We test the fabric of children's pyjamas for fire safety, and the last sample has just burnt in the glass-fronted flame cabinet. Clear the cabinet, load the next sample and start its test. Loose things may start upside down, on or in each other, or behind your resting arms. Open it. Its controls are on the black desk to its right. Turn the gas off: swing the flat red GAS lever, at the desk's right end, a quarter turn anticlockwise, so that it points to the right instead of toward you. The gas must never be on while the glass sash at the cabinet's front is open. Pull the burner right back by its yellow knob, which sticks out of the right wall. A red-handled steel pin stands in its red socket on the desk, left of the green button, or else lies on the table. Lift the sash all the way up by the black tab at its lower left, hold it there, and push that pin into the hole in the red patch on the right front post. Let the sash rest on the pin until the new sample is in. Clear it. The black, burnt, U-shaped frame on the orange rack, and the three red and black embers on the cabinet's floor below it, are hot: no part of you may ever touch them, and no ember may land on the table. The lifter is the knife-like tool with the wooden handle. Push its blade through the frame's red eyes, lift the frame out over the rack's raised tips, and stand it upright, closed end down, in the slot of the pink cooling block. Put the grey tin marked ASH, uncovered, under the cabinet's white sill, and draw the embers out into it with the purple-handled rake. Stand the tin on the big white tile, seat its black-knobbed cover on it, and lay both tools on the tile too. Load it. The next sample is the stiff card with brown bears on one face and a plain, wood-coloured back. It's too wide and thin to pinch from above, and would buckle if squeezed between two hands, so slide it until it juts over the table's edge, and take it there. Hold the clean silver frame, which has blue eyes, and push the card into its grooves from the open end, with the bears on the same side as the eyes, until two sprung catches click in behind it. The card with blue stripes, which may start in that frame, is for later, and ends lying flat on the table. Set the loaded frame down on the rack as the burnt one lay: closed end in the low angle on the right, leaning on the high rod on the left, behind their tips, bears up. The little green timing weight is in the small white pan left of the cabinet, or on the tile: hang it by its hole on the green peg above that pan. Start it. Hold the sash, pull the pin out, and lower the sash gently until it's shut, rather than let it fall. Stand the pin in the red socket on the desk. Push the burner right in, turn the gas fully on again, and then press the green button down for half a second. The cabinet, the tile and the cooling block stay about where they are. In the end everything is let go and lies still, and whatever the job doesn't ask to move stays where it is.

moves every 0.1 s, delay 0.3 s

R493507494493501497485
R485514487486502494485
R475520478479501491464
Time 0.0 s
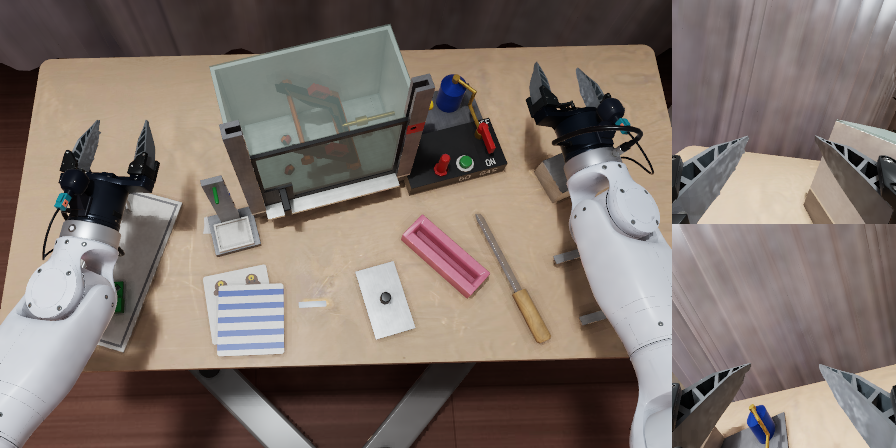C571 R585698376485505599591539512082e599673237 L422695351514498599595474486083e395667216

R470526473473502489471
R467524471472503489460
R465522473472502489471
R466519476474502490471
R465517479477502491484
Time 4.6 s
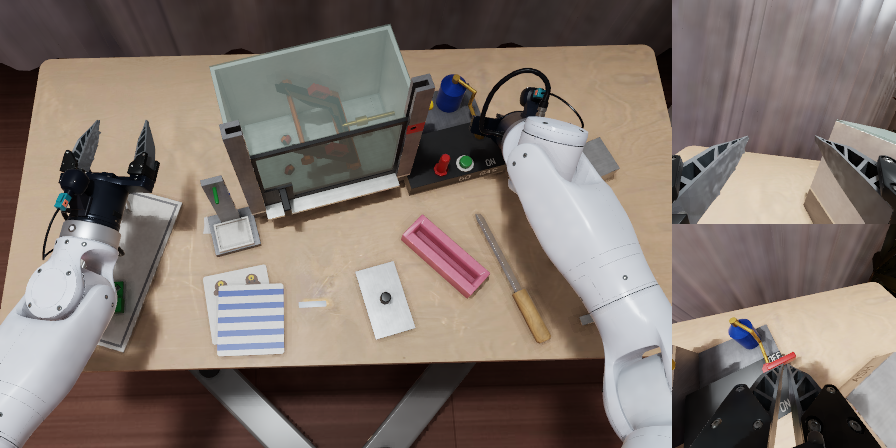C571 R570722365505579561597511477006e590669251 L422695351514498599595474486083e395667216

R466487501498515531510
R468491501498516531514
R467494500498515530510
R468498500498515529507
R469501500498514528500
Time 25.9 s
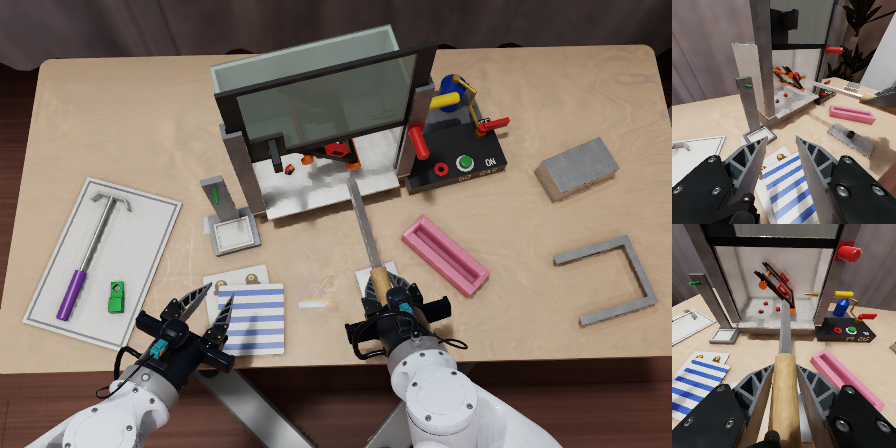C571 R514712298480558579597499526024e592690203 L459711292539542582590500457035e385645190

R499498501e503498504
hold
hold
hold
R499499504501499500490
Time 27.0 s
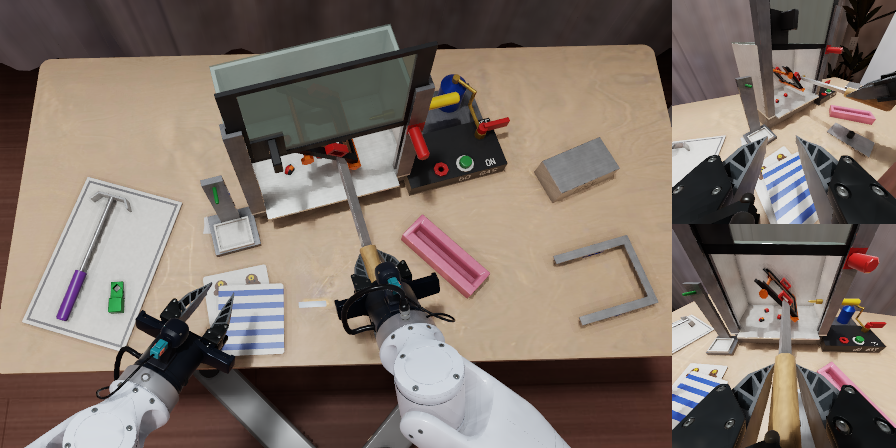C571 R511711306479557580597499526024e588692210 L459711292539542582590500457035e385645190

R498499508e502498510
R500499505
R500500502
hold
hold
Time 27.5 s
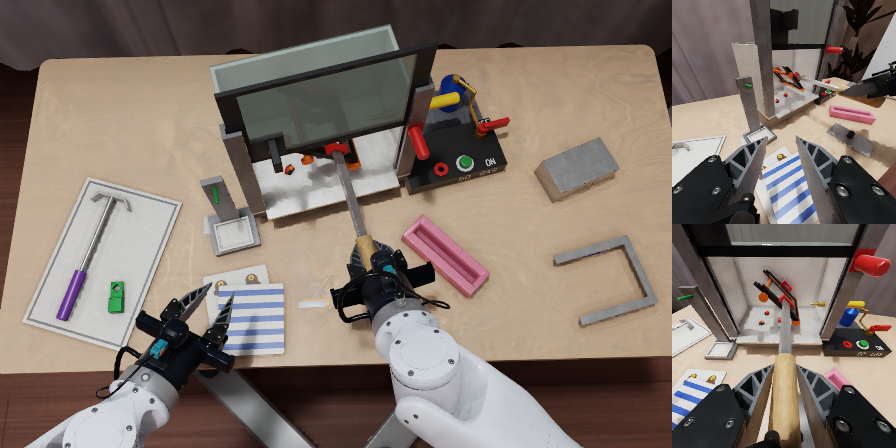C571 R510711309479557579597500526024e587692214 L459711292539542582590500457035e385645190

R498500508
R496500515501500500490
R495499519
R494499520
R494498520
R494498520e495497519
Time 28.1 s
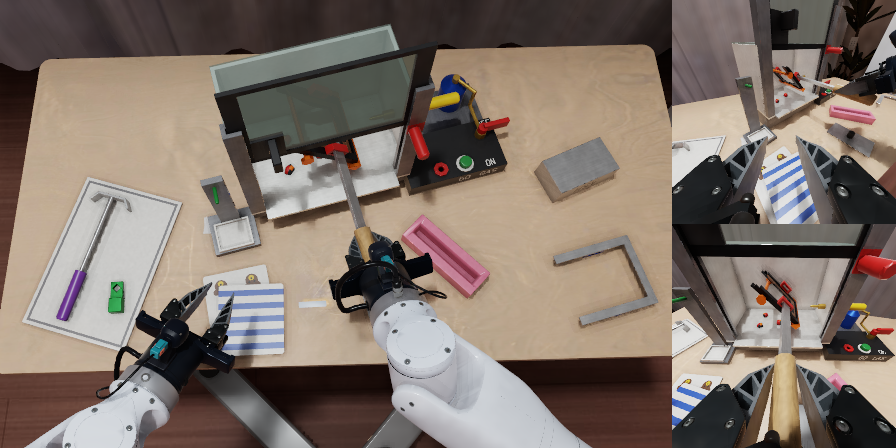C571 R509711313479556580597499526024e585692217 L459711292539542582590500457035e385645190

R495499520e496496520
R496498521
R494498520
R494498520
R495498518
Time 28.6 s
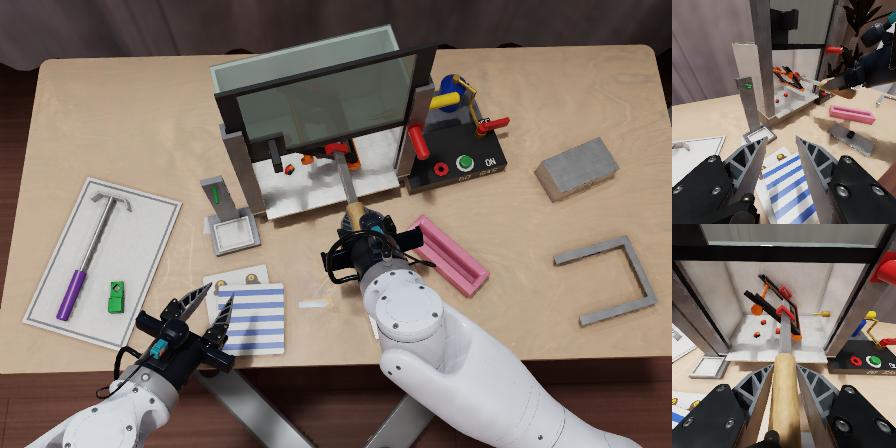C571 R507711323479556580597499526024e582692225 L459711292539542582590500457035e385645190

R495499516
R496499512
R497499510e500495511
R497499509e501494511
R498499509
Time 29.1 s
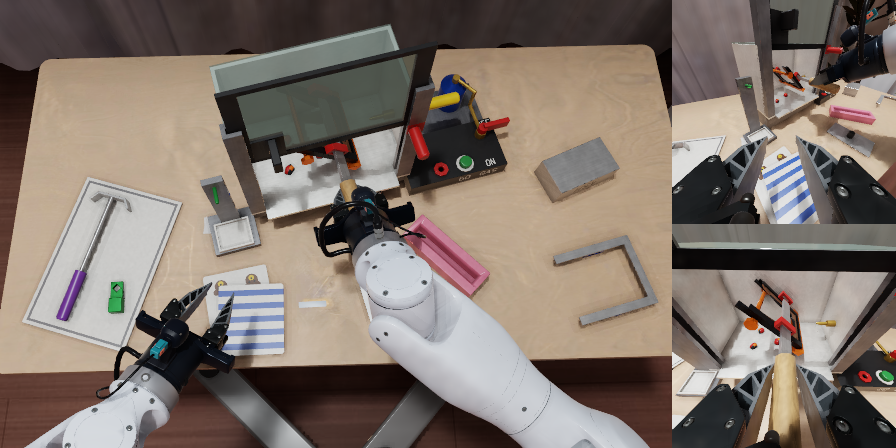C571 R504711332479556580597499526024e578691231 L459711292539542582590500457035e385645190

R499499506
R498499502
hold
hold
R498499504
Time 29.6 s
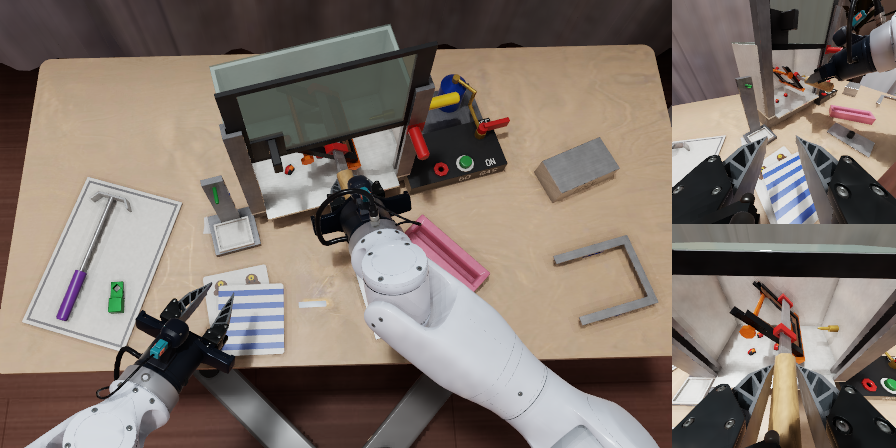C571 R503711335479556580597499526024e577690235 L459711292539542582590500457035e385645190

R497499508
R498497508499500501490
R498495507498500502490
R500491505499500504490
R500488502499500505490
R502486500499500506490
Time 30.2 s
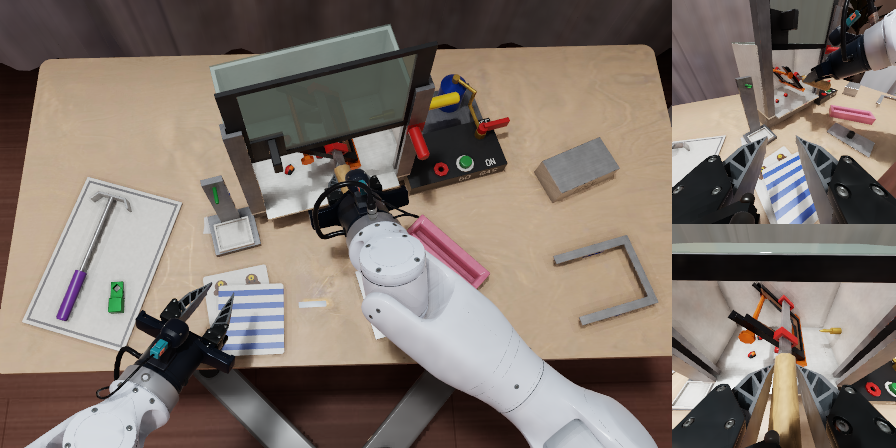C571 R502711337478557579597500526024e576689237 L459711292539542582590500457035e385645190

R503486500500500506490e508495501
R505492489500500503490e513497495
R507495479
R507499471
R508500469
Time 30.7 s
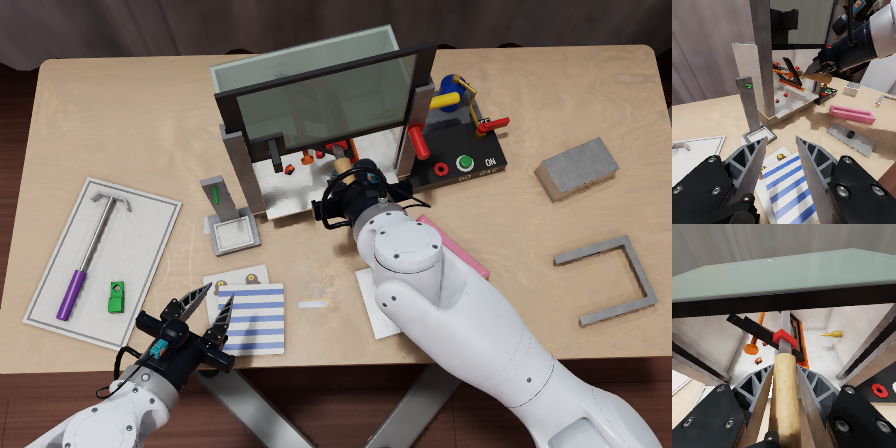C571 R503706337473557578596510526024e578688236 L459711292539542582590500457035e385645190

R509500468
R508501468
R508501468
R509501467
R509500467
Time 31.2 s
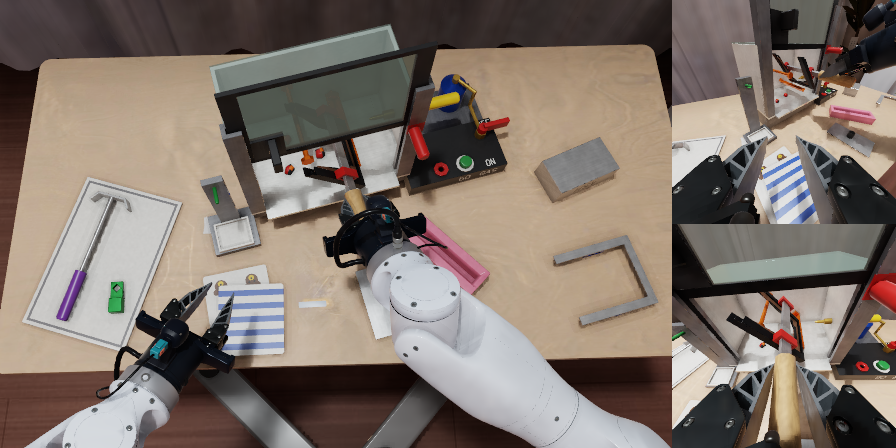C571 R506705323473557578596510527024e585689228 L459711292539542582590500457035e385645190

R509500468
R512501469500499502490
R515503470499498503490
R528508475497495507490
R538511479496491512490e561428472
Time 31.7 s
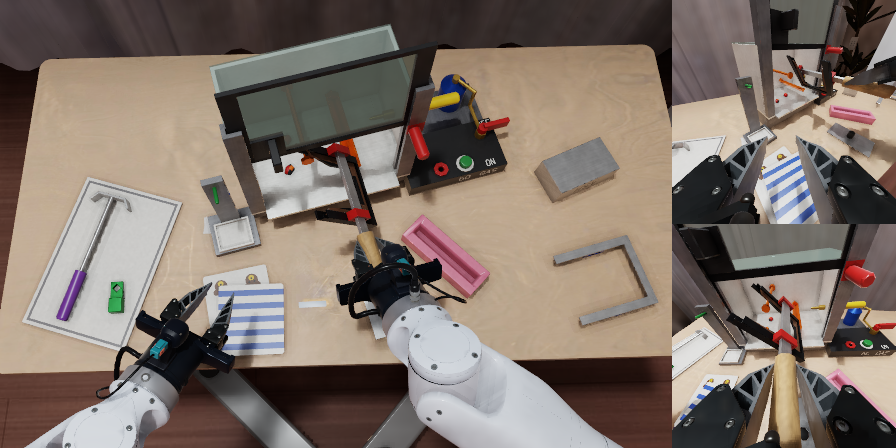C571 R511705307472557577596511527024e595685216 L459711292539542582590500457035e385645190

R551515484495490511490e559408481
R553519486494489510490
R554521490493488510490
R552522491492487510490
R553521496491488511490
